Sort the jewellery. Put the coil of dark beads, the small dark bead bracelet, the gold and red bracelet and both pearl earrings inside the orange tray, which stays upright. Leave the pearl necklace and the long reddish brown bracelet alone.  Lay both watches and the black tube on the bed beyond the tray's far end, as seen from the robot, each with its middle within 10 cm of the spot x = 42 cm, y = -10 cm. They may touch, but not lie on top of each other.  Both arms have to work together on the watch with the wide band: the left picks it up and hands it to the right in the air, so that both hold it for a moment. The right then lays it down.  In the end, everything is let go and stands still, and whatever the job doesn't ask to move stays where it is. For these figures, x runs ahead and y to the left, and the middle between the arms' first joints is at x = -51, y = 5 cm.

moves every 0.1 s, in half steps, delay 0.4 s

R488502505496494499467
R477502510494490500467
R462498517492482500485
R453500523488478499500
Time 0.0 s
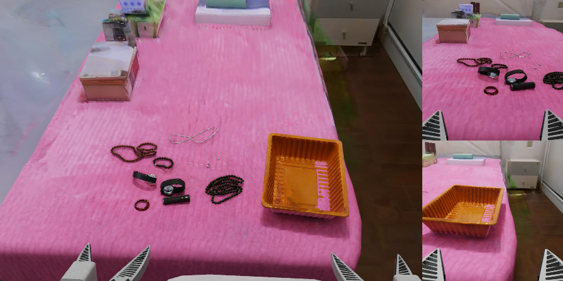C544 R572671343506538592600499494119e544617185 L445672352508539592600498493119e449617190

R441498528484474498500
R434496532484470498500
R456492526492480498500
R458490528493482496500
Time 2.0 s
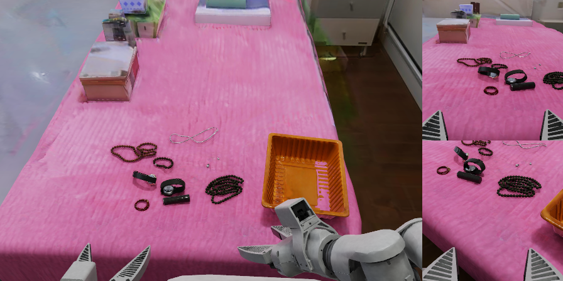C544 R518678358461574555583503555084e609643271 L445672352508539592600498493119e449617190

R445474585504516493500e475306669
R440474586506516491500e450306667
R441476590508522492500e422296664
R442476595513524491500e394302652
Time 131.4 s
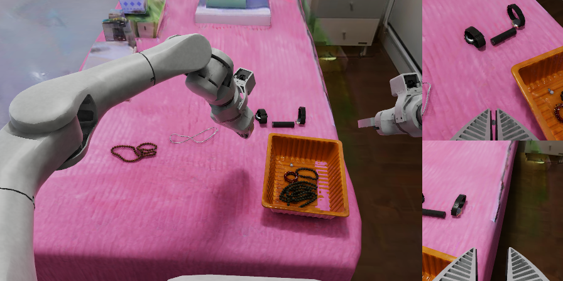C544 R601661436492570571599499512036e624601297 L520668434527586543583501445005e440570345

L575496480506500493500
L572496479506502493500e522528504
L569500481506500493500e524530502
L570510479505500495500
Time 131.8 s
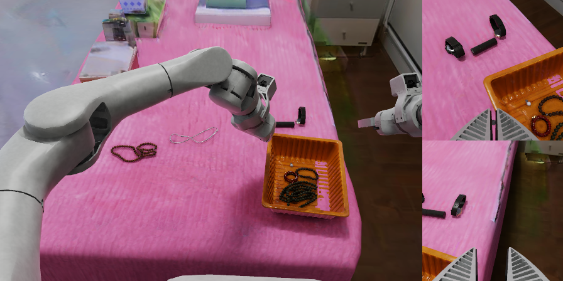C544 R601661436492570571599499512036e624601297 L533668431529583547583502445005e444573346

L558504484
L555512487505500497500
L558522490507498496500
L544516489
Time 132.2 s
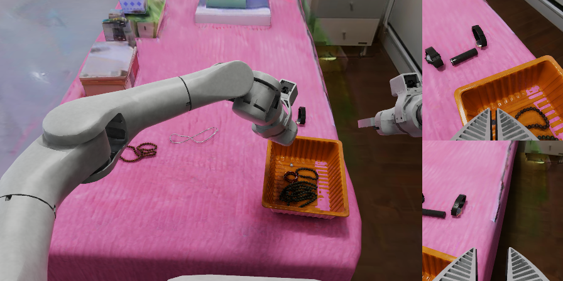C544 R601661436492570571599499512036e624601297 L547668428532580550583501445005e448578346

L533526492503500497500
L532538498505498497500
L529550493503500495500
L519550497
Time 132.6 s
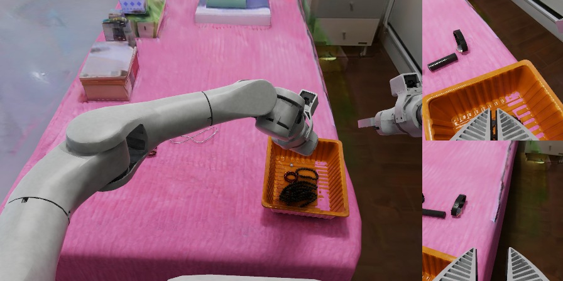C544 R601661436492570571599499512036e624601297 L558671424534578552583501444005e455581346

L508530500
L504524501502498499500
L503526505
L504524501
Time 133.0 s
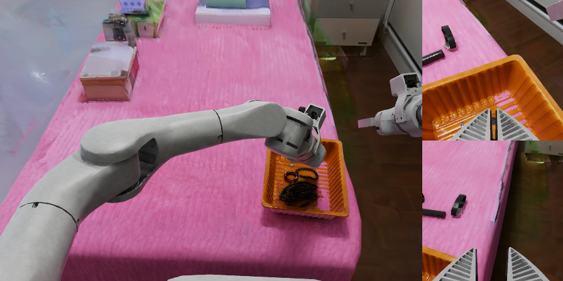C544 R601661436492570571599499512036e624601297 L563679423536576554583501444005e459586345

L503516503503500497500
L503516505e496518499
L501518502
L502510501
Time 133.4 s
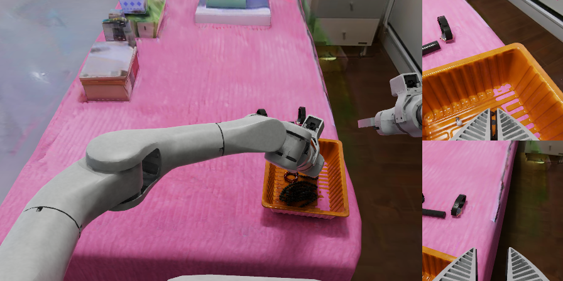C544 R601661436492570571599499512036e624601297 L564686423536576555583501444005e460590345

L503504505
L503504505
L501508504
L501506504
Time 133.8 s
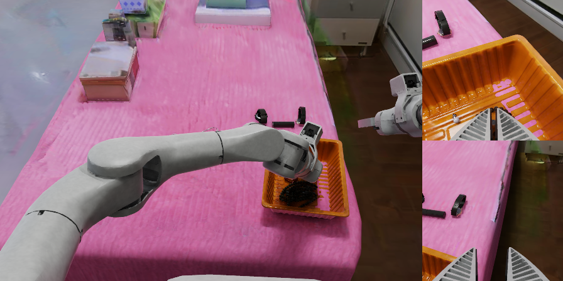C544 R601661436492570571599499512036e624601297 L564690422536575556583501444005e460593344

L503506505
L503506505
L501502504
L501498504
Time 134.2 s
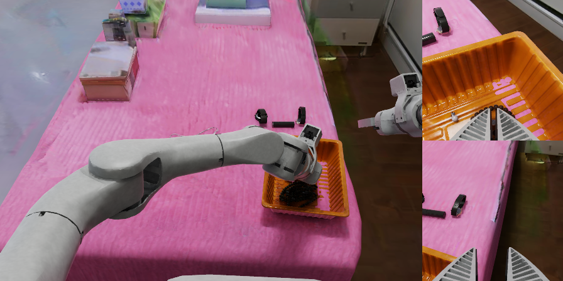C544 R601661436492570571599499512036e624601297 L564691422536575556583501444005e460594344

L503496505
L503496505
L501496504
L501496504
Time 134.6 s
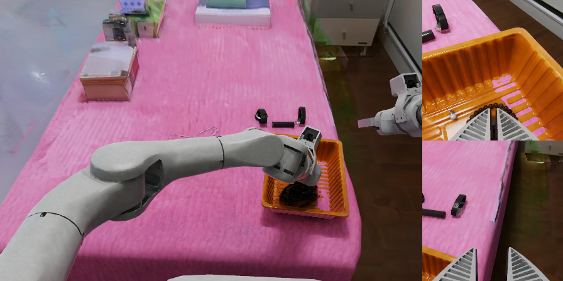C544 R601661436492570571599499512036e624601297 L564693422536575555583501444005e461595344

L503496505
L503496505
L501496504
L501496504
L501496504
L501496504
L503496505
L501498502
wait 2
L502498501500500500516
L501498502500500500516
L501498502500500500509
hold
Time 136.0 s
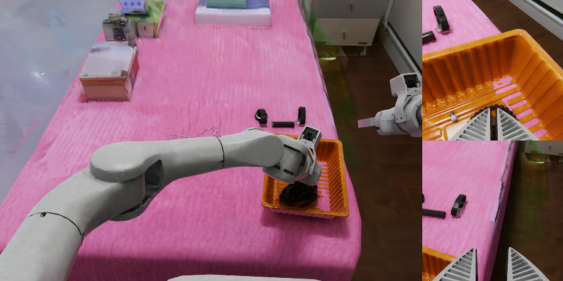C544 R601661436492570571599499512036e624601297 L564692423537574556583501445005e461595344

hold
hold
L499488502
L500476500
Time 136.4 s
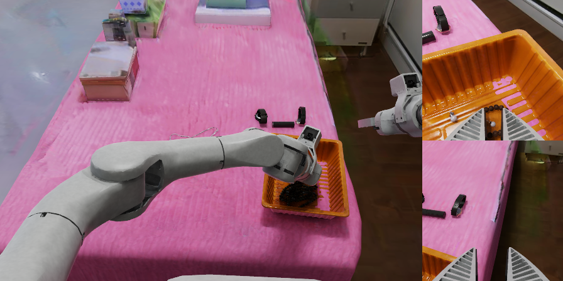C544 R601661436492570571599499512036e624601297 L564692423537574556583501445019e461595344

L500460500
L498452499
L482444499
L468438496
L443440498
L424446497
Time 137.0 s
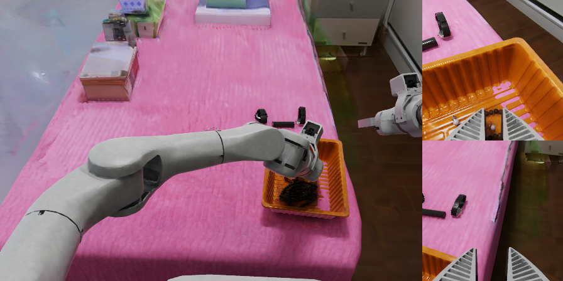C544 R601661436492570571599499512036e624601297 L564687423536574556583501444019e459592345

L420458498
L424468497
L433474495e432494493
L433474497
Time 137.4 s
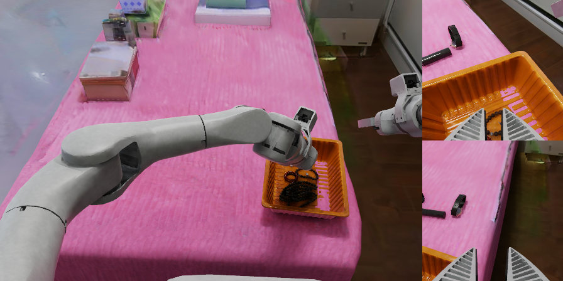C544 R601661436492570571599499512036e624601297 L556676422537574556583501444019e449588346

L430480492
L442484493
L441478497
L441476495
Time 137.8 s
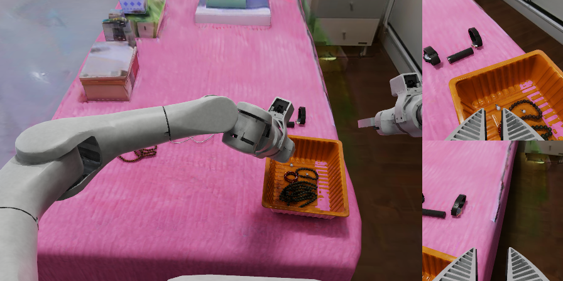C544 R601661436492570571599499512036e624601297 L542669421537574556583501444019e434585345

L457482497
L466486495
L467486493
L468486496e471476486
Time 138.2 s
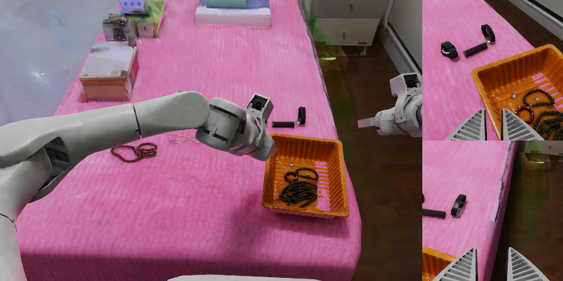C544 R601661436492570571599499512036e624601297 L530666420536574556583501444019e423584343

L483490495e486476492
L487484501
L488486499
L486492496
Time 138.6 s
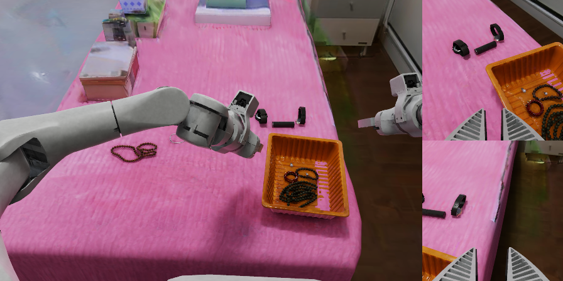C544 R601661436492570571599499512036e624601297 L522664419536575556583501444019e416582340

L489494495
L491494496
L491494496
L493492496
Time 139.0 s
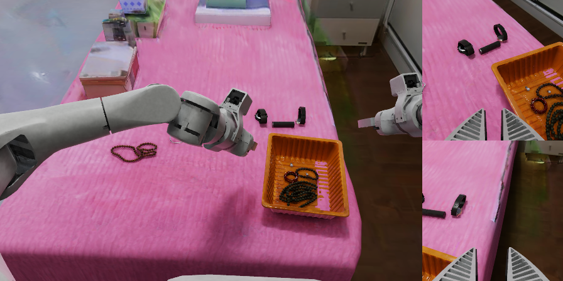C544 R601661436492570571599499512036e624601297 L519662419536574556583501445019e413579339

L493492496e491480494
L495494495e495480495
L500488500
L502492499
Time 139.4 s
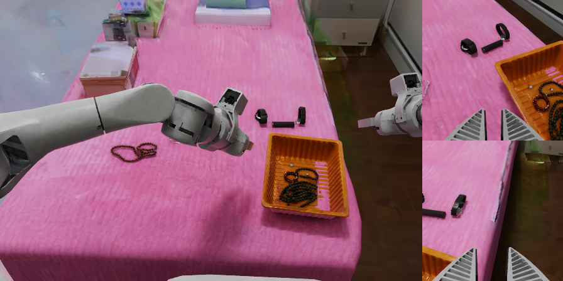C544 R601661436492570571599499512036e624601297 L517662419536574556583501445019e411578338

L503498497
hold
L503498497
L503498497
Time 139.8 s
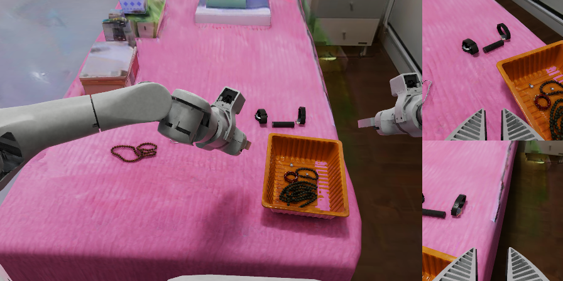C544 R601661436492570571599499512036e624601297 L515661419536574556583502445019e410576337

hold
hold
hold
hold
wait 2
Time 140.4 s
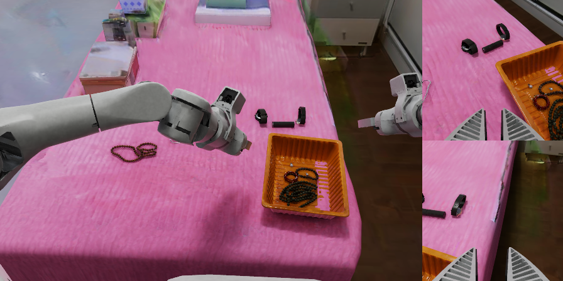C544 R601661436492570571599499512036e624601297 L516660419536574556583501444019e410576337

hold
hold
hold
hold
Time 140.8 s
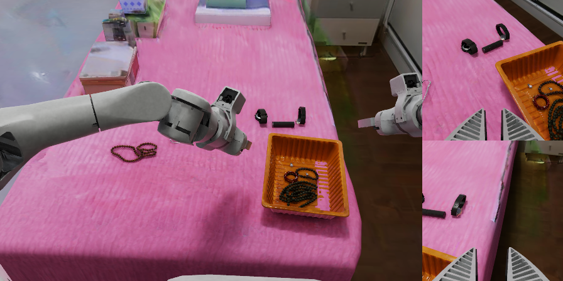C544 R601661436492570571599499512036e624601297 L516660418536574556583501444019e410576337

hold
hold
hold
hold
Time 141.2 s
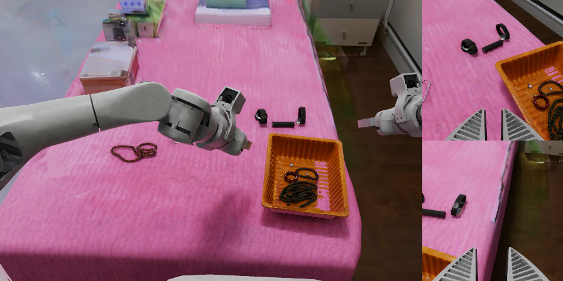C544 R601661436492570571599499512036e624601297 L516660418536574556583501444019e410576337

done
